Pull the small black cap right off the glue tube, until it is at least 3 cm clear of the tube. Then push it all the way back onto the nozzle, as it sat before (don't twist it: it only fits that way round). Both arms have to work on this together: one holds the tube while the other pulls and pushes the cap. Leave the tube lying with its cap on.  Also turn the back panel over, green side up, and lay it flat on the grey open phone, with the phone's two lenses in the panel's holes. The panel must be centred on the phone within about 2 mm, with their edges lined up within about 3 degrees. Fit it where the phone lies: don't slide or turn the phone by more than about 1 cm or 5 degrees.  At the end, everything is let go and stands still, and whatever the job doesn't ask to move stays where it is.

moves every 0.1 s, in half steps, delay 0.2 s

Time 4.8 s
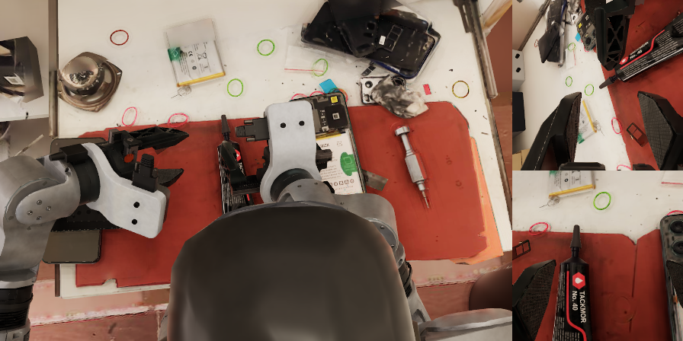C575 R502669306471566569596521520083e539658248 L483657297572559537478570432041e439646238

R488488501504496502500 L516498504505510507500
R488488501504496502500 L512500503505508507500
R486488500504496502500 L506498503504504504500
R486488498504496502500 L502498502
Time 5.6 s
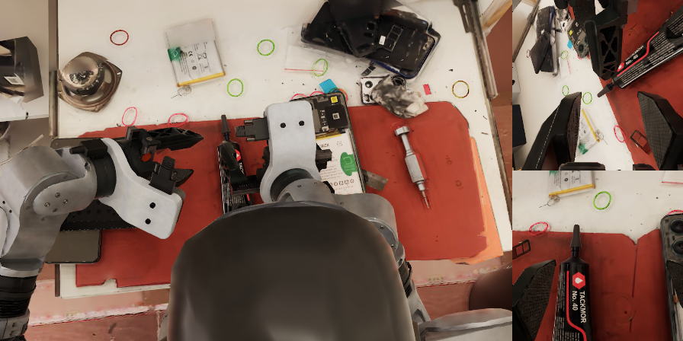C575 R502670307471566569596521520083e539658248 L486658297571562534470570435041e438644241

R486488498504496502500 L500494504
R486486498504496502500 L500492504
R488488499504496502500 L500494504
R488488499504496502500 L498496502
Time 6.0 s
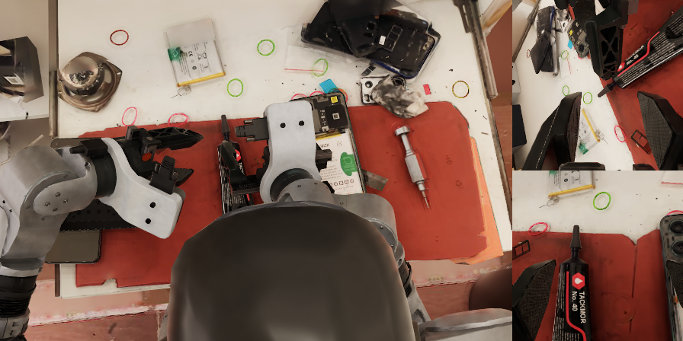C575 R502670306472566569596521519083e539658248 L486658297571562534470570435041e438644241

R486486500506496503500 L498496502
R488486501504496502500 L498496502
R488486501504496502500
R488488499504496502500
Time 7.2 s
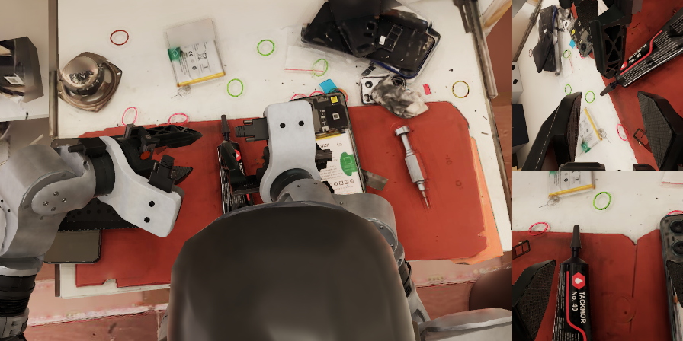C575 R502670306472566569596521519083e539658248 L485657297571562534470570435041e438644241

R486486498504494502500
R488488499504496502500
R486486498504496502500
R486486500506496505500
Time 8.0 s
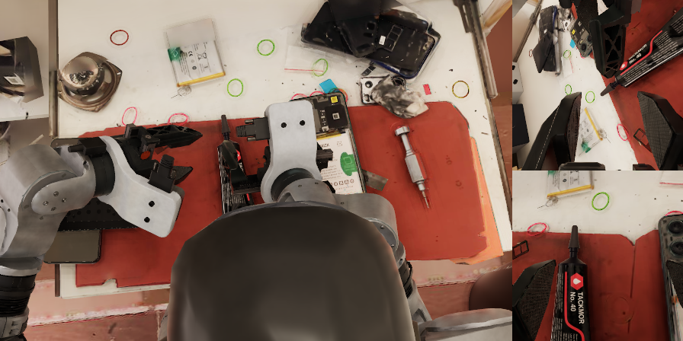C575 R503670307472566570596520519070e540658248 L485657297571562535470570435041e438644241

R472488495504496504500e503500506 Le500500500
R467490492505498507500
R467490492503496508500e502500504 Le500500500
R457490489505498511500
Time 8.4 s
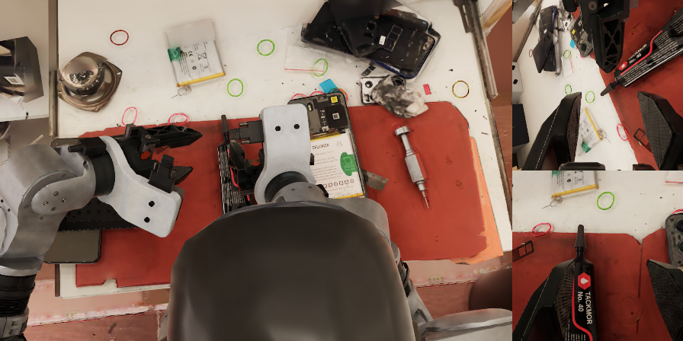C575 R500670306471565570596522519053e540658247 L485657297571562535470570435041e438644241

R469490493505498507500e500500504 Le500500500
R474488495506498505500e503500506 Le500500500
R473490493506498505500
R473488493505496507500e499500506 Le500500500
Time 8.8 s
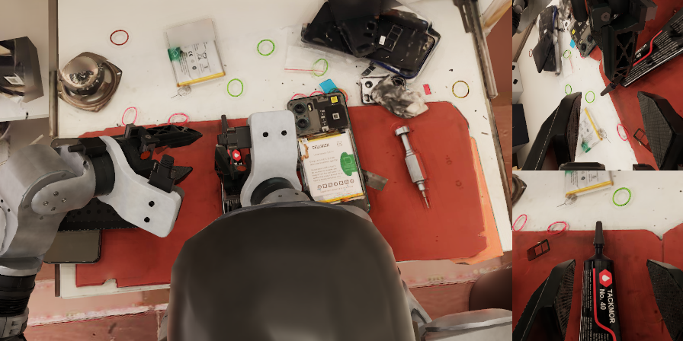C575 R497670305470564571595525518053e541658247 L485657297571562535470570435041e438644241

R471486493505496507500
R475496493504498504494
R478496496504498504494e499500506 Le500500500
R478500496
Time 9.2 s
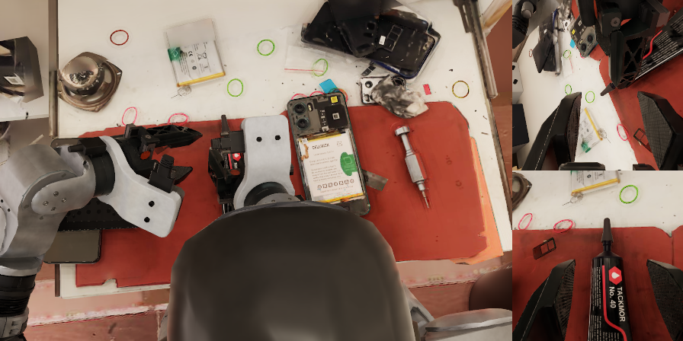C575 R494671304469563571595526518050e542658247 L485657297571562535470570435041e438644241

R479500494
R478496496502498504500
R484498496
R486494497e499500506 Le500500500
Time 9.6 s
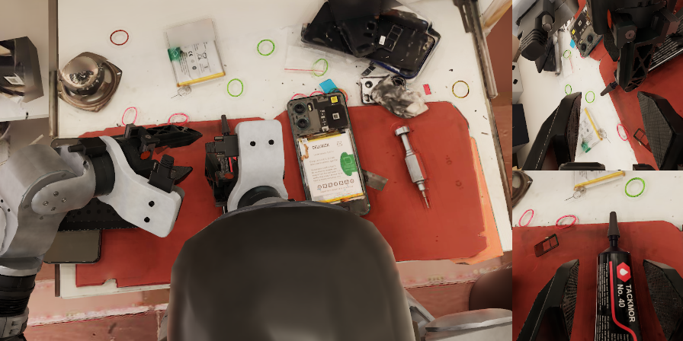C575 R493673303469563571595527517047e542658247 L485657297571562535470570435041e438644241

R488496497
R488498497502496500500
R486500497
R486502498
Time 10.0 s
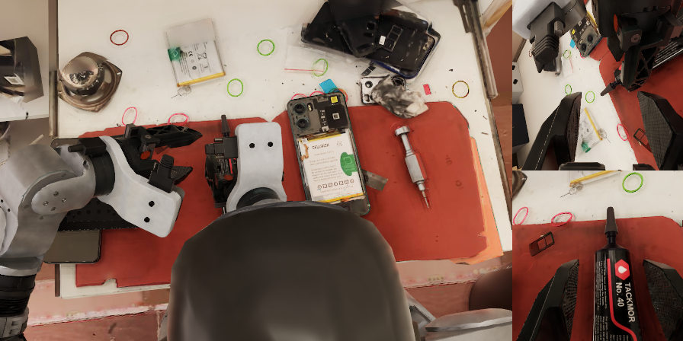C575 R493674303471564571595526516047e542658247 L485657297571562535470570435041e438644241

R486496498
R488492499
R488490499
R488490499
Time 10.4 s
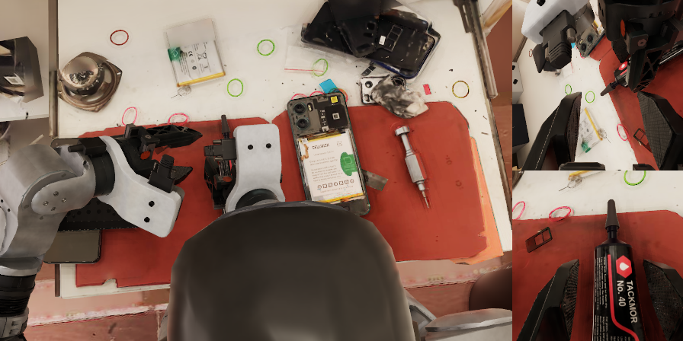C575 R493676303470565570595526516047e543658247 L485657297571562535470570435041e438644241

R488488499
R488488499
R488488499
R488488499
R488488499
R488488499
R490488499
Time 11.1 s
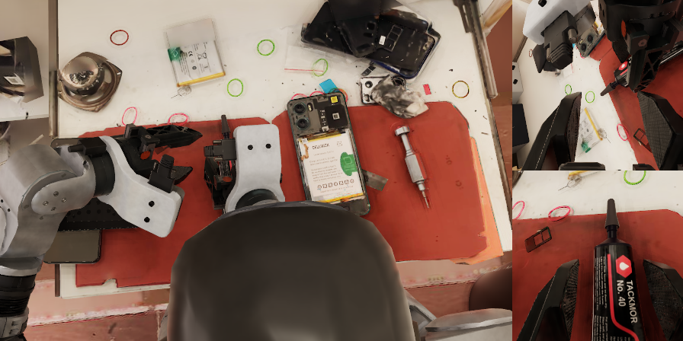C575 R492676303470565570595526516047e543658247 L485657297571562535470570435041e438644241

R492490499
R496492502
R496492502
R496492502
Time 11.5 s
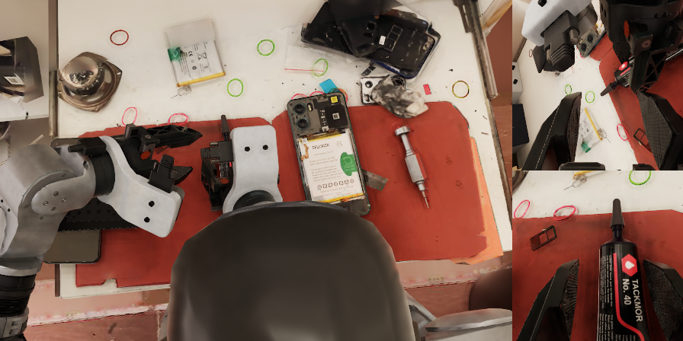C575 R492675303469564570595526517047e543658247 L485657297571562535470570435041e438644241

R496492502
R496492502
R496494502
R498494502
R498494500
R498496500
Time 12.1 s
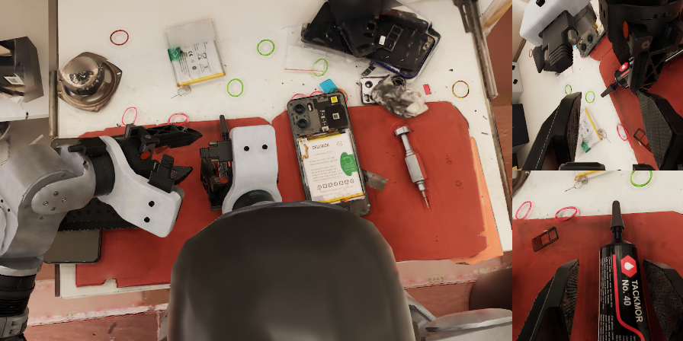C575 R491675303469564571595527518047e542658248 L485657297571562535470570435041e438644241

hold
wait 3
R506502501
R512508501
R512508501
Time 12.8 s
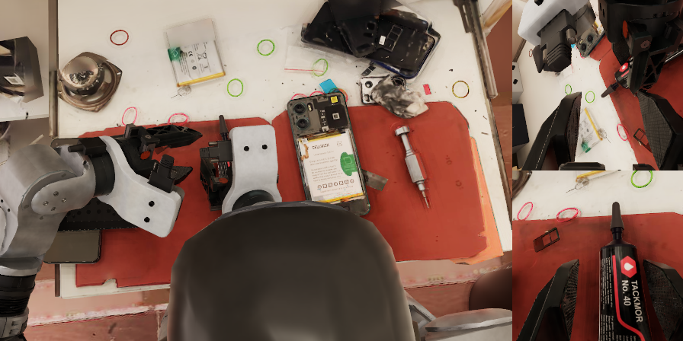C575 R491675303469563571595527518047e543658247 L485657297571562535470570435041e438644241

R508506501
R504502500498502500460
R504502500498502498460
R504502500498500498468
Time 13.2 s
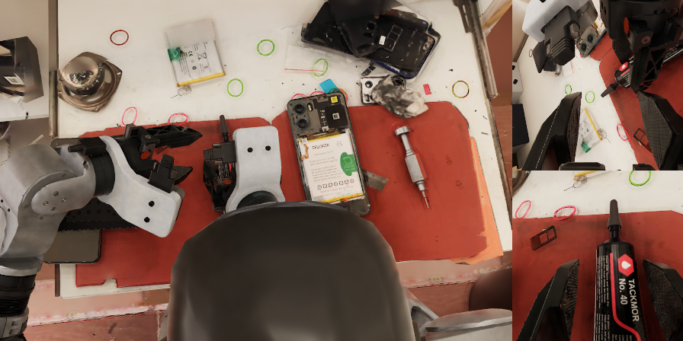C575 R492676303468563571594527519033e544658247 L485657297571562535470570435041e438644241

R502502500498500500470
R502502500498500500470
R502502500498500500470
R504480502504500502490
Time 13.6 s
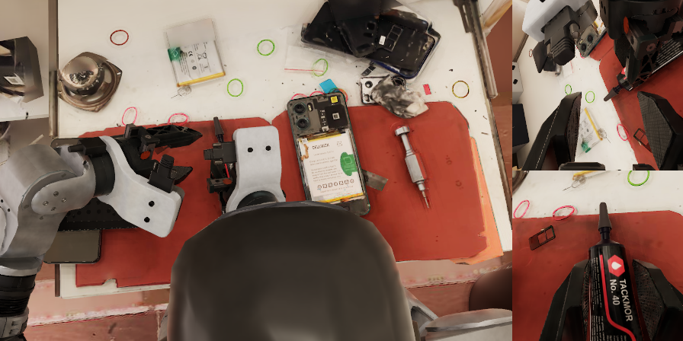C575 R492676303469563571595527518031e544658247 L485657297571562535470570435041e438644241

R506456503507498507490
R512456501508482501490
R514470500507468493490
R521488496505458487490
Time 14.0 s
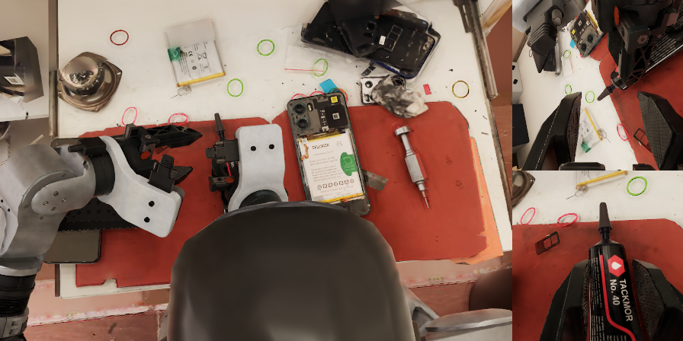C575 R493670303466560572594528522031e546658249 L485657297571562535470570435041e438644241

R519490492503456488490
R523492492503456488490
R521490492503456490490
R523492494503456488490
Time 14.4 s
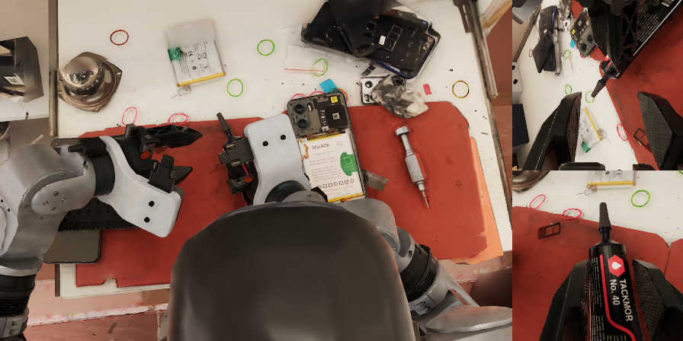C575 R497669302454562564587518546031e554656255 L485657297571562535470570435041e438644241

R525492495503458488490
R527490495503458488490
R526490497503458488490 Le494492499
R526488499505458489490 Le494492499
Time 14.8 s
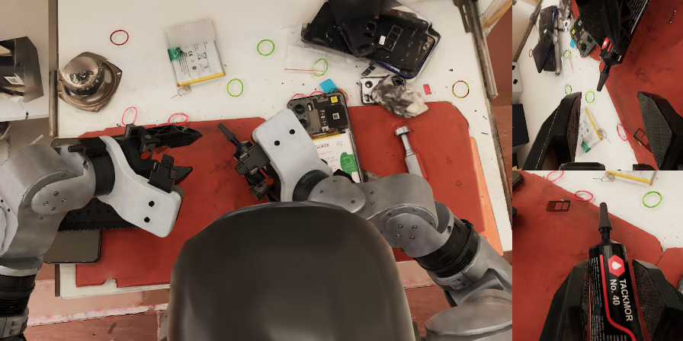C575 R501668300443565551572510569031e563650261 L485657297571562535470570435041e437644241

R528488501505460489490
R530488505507464489490 L517508506
R525488507507470491490 L525514511
R519490508507476493490 L529518515
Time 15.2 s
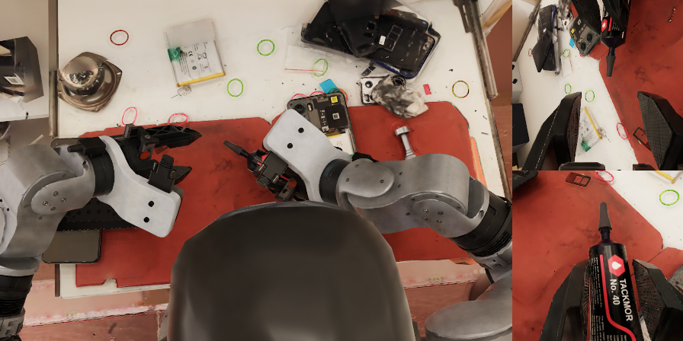C575 R505667298436568535551504586031e571643265 L486657297571562534470570435041e437644242

R513490511504486496490 L517516510
R508492515504496498490 L513512507500500502495
R506492515 L513512507500500500495
R508492519504506498490 L515510508
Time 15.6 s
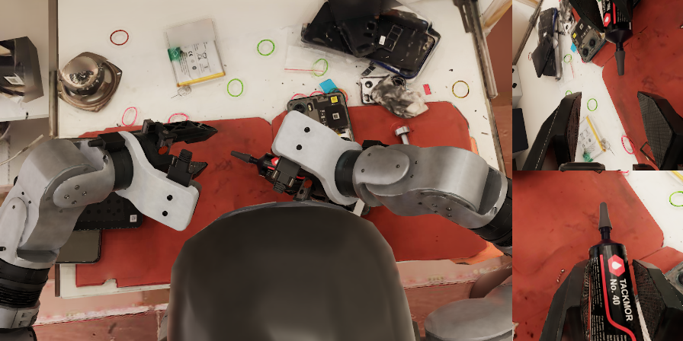C575 R506667296434570526539502592031e574638267 L490659299571562534470570435039e439645244

R508492519504506498490 L513510507
R508492517504504500490 L511508507
R506492517 L511508507
R506492517 L511508507
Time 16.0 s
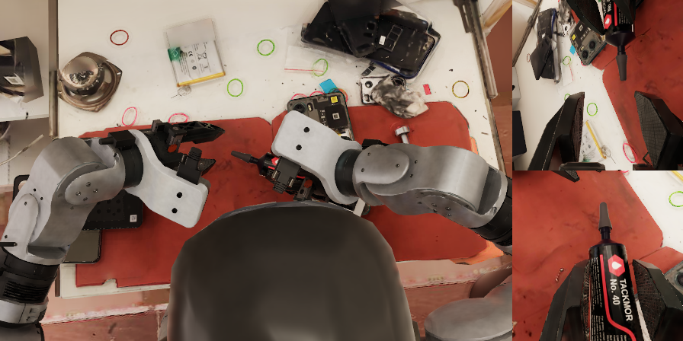C575 R506667297435571527539501592031e574637267 L492661300571562534470570435037e440646245

R508494517504506500490 L510506505
R508494517502506500490 L506504503
R508494517502506498490
R508494517502506498490
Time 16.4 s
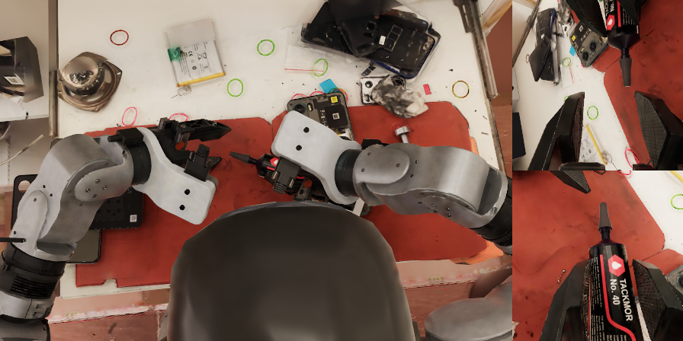C575 R506667296434570527539502592031e574637267 L493662301571562534470570435037e441647246

R508494517504506498490
R506492517502506500490
R506492517502506502490
R504492515
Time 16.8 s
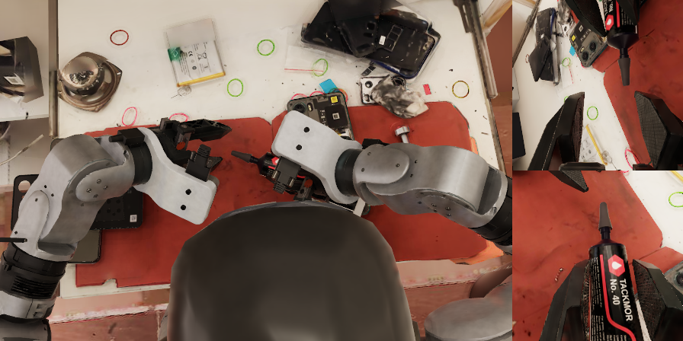C575 R507667297435571528539501592031e574637267 L494662301571562534470570435037e441647246

R506492517502506502490
R506492517504506500490
R506492517502506500490
R506492517502506500490
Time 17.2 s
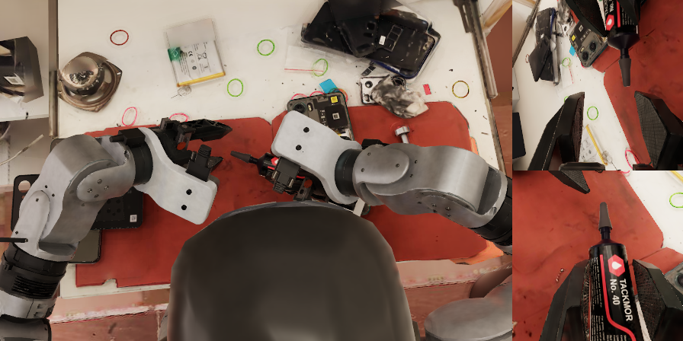C575 R506667297434570527539501592031e574637267 L494662301571562534470570435037e441647246

R506492515
R506492517504506500490
R506492517504506502490
R506492517
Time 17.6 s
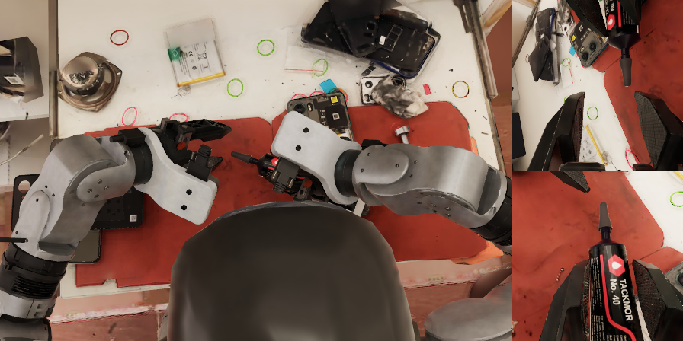C575 R506667297435571527540501592031e574638267 L494662301571562534470570435037e441647246

R506490517
R508492517
R508492517
R508492519504504498490
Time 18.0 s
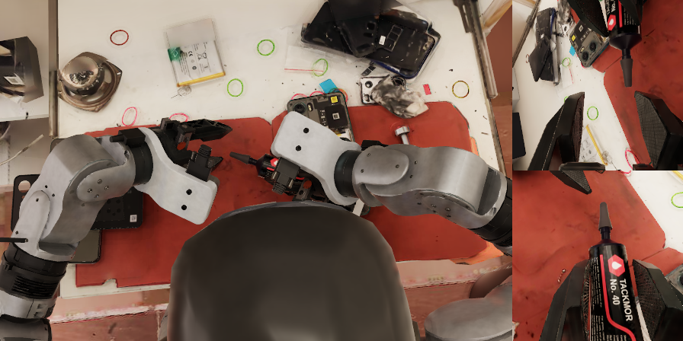C575 R506667296434570527539502592031e574638267 L494662301571562534470570435037e442647246

R508492519 L506508499500498500500
R508492517504504498490 L512518499500496498500
R510494517502506500490 L516524498498496496500
R510494517502506500490 L512524497
R510494517504506500490 L510520497498496498500
R508494519504506500490 L506514497
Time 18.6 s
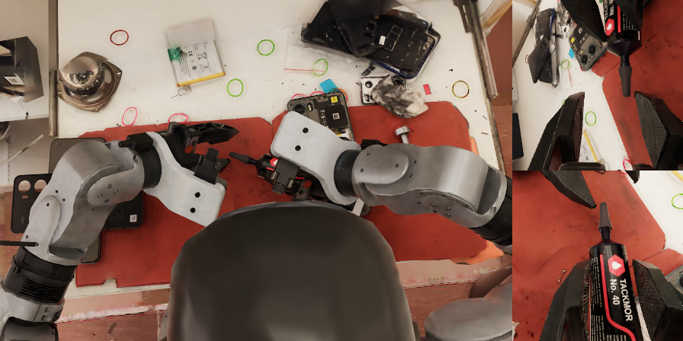C575 R506667296434570526539502592031e574637267 L496665301571560536473571435037e443649245

R508492519504506498490 L506512497
R508492517502506500490 L506512497498498498500
R508494517502506500490 L510516497
R506492517502506500490 L508516497498498496500
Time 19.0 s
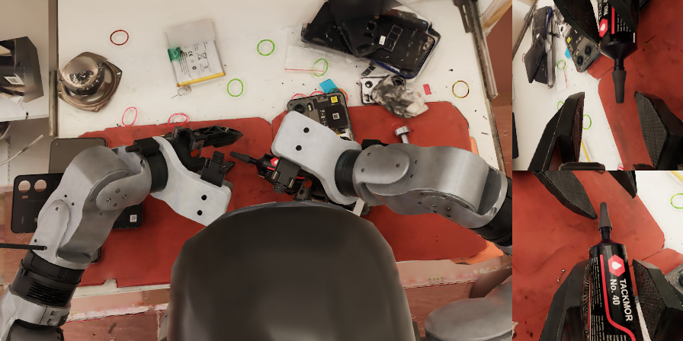C575 R506667297434570527539501592031e574637267 L497667301571560537474571434037e444650244

R508492517504506500490 L504512496
R508492517502506500490 L502508496
R506492517502506500490 L502504498
R506492517502506500490 L500504496
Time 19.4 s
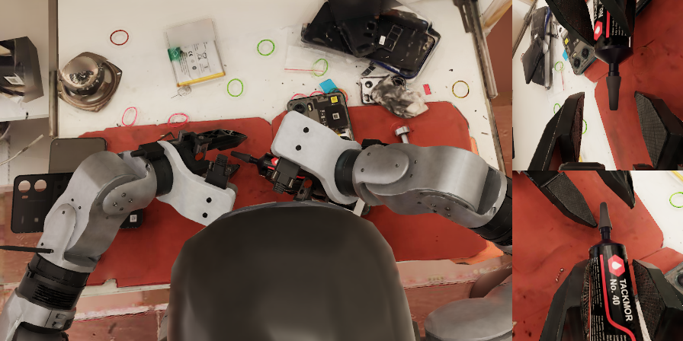C575 R506667297435571527539501592031e574637267 L498668301572558537476571434037e445651243

R506492517504506500490
R506490517504506502490
R506490517504506502490
R506490517
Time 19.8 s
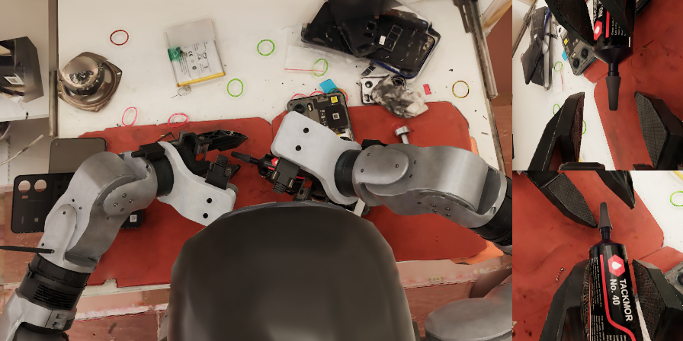C575 R506667297435571527539501592031e574638267 L498669301572558537477571434037e445651243

R506490517
R506490517
R506494515
R507494513
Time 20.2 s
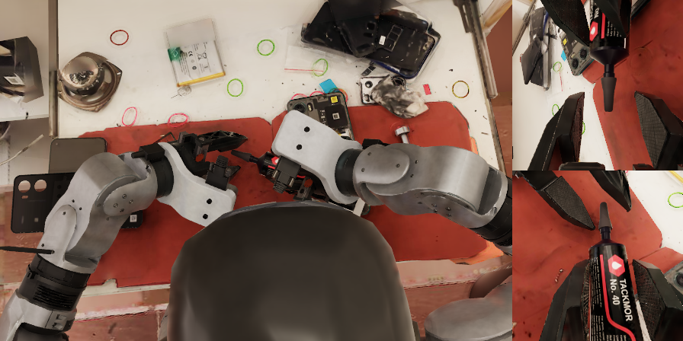C575 R506667297434570528540501592031e574638267 L498669300572559537476571434037e445651243

R507494513
R507496513
R505496513
R505496511
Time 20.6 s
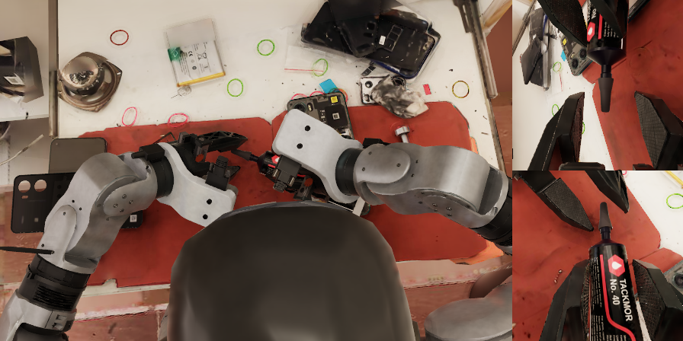C575 R506667297434570528540501592031e574637267 L498669300572559537476571434037e445651243

R507496511
R507496511
R507496511
R507496513
R505496513
R507496511 L503496506500500502486
R507496513 L505494511500500502486
R505496513 L506492515500500502492
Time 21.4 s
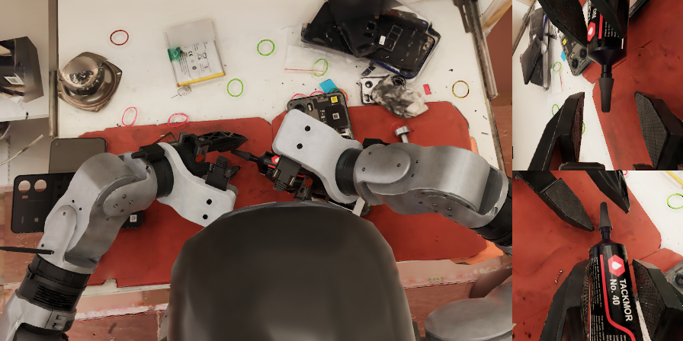C575 R506667297434570528540501592031e574637267 L498669300572559537476571434031e445651243

R505496513 L505496511
R505496513 L501500506
R505496513
R505496511
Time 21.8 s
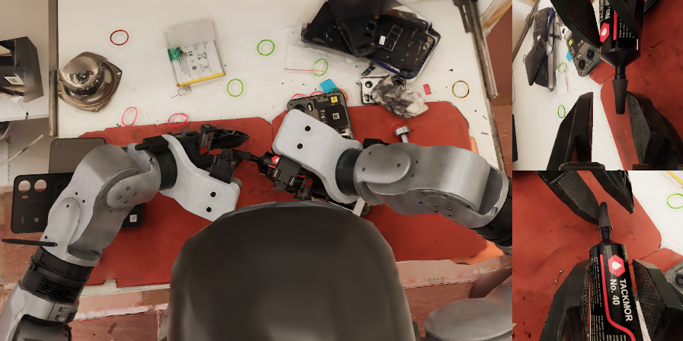C575 R506667297434570528540501592031e574637267 L499668302572559537475571434023e445650245

R505494511
R503496508
R503498506
R503498506
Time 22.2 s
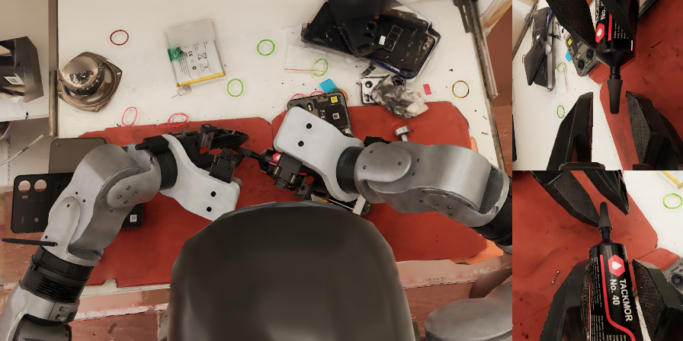C575 R507666298434570529541501591031e574637267 L499668302572559537476571434023e445651245

R504498504
R502498504
R502496504
R502498504
R502498504
R502496504
R502496504
R502498504
R502496504
R502496504
R502496504 L500500500500500500477
R502496504 L500500500500500500477
R502498504 L500500500500500500490
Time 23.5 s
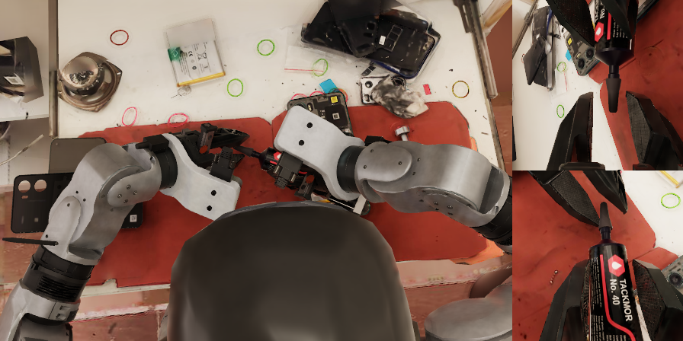C575 R507666298435570529541500591031e574637267 L499668302572559537476571434011e445651245

R502498504 L500500500500500498494
R502498504 L500500500502500500494
L500500500502500500494
L489500505
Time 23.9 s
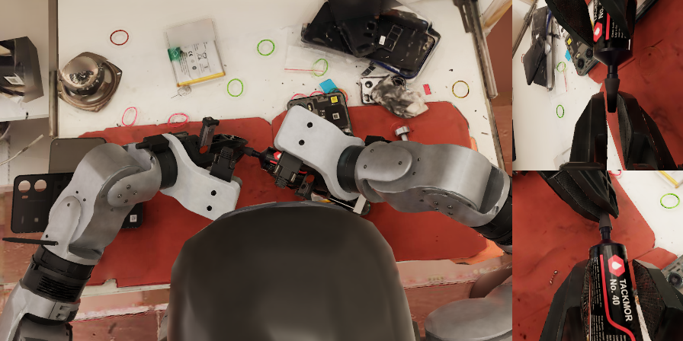C575 R507666298435570530542500591031e574637267 L499668302572559537475571434008e445650246

L479500508
L458500516
R502498502 L447502522
R504500502 L447502520
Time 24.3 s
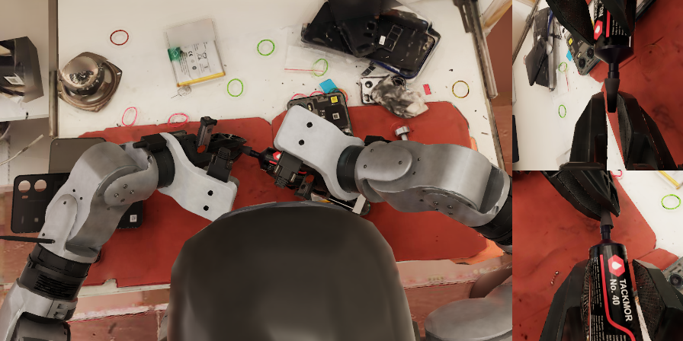C575 R507666298434569529541501591031e574637267 L497668303572559537475572435008e444650246

L475496511
L477496510
L479494510
L475494511
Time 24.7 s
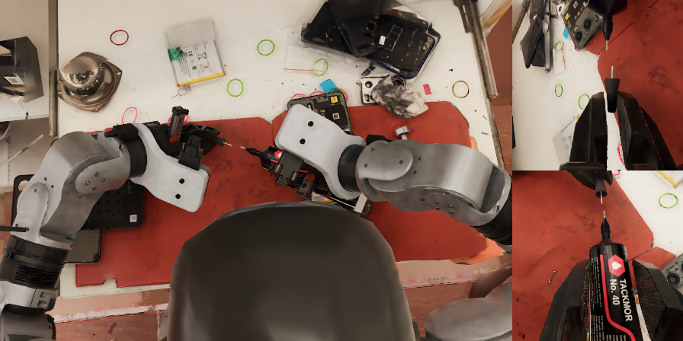C575 R507666299435570530542500591031e574637267 L490669306571560537475571434008e442647247

L479494510
L481496510
L481494510
L481494510
